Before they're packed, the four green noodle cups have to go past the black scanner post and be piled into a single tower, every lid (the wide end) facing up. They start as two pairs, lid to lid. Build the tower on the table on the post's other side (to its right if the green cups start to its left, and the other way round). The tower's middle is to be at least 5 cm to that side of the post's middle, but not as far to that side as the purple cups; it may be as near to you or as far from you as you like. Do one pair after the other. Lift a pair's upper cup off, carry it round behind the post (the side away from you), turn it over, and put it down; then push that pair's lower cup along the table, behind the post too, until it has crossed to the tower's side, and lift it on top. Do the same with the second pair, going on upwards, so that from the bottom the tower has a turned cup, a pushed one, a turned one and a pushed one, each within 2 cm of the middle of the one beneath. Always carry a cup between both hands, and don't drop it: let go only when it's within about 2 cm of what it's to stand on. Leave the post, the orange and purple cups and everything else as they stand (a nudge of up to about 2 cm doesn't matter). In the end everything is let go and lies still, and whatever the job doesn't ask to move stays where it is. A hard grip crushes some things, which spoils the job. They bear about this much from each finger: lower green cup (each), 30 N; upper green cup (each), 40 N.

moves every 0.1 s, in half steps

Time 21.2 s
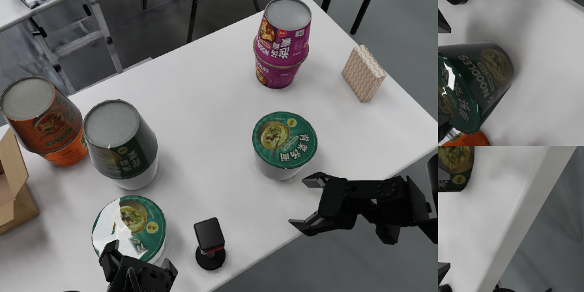C562 R537683310437573526462500408088e640589287 L462667280478578559413457524088e427592193

R467506480e487526498 L488500458499488509500
R472506491e488524497 L486500467500490507500
R468506493501502503500 L476496464499486512500
R462504491 L481500460498486511500
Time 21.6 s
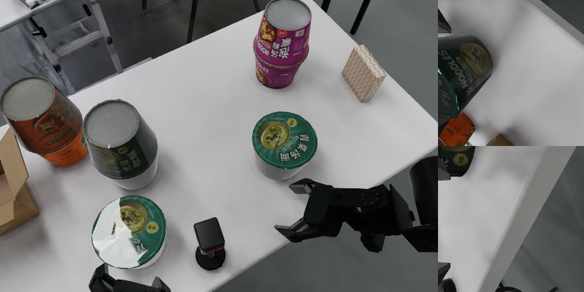C562 R531684308436572527461499408088e636593287 L458667272466576555415450516088e427593189

R480504494 L489498480501492506500
R483502500502502501500 L490500483501494506500
R482502502 L485498483500492507500
R479500498 L486500481499494504500
